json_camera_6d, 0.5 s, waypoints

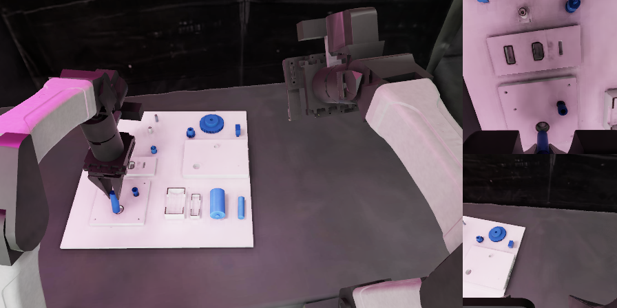R 146 -81 695, -17 -15 98, 98 -17 14, 73. L -238 81 759, -1 61 79, 99 9 -6, 13. Camera 706, 1 -63 -77
{"right": {"position": [0.146, -0.081, 0.695], "rotation": [-0.141, -0.975, -0.172, 0.976, -0.166, 0.140], "gripper": 0.073}, "left": {"position": [-0.238, 0.081, 0.759], "rotation": [0.108, -0.790, 0.604, 0.994, 0.090, -0.060], "gripper": 0.013}}

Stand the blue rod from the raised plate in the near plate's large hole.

{"right": {"position": [0.146, -0.080, 0.695], "rotation": [-0.141, -0.975, -0.171, 0.976, -0.166, 0.140], "gripper": 0.073}, "left": {"position": [-0.237, 0.083, 0.767], "rotation": [0.108, -0.789, 0.605, 0.994, 0.089, -0.060], "gripper": 0.000}}
